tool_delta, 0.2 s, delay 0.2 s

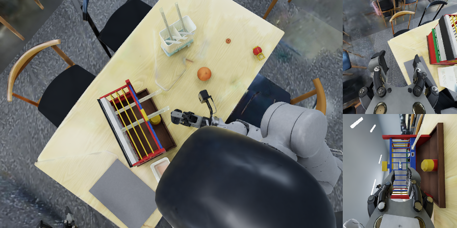R 7 1029 170, -95 1 30, 1 100 0, 30. L -359 880 -178, -43 50 75, 86 0 50, 69. Camera 1179, 0 99 16, 100 0 0

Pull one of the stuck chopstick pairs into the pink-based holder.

R497500503501500501499 L500500500500500500501
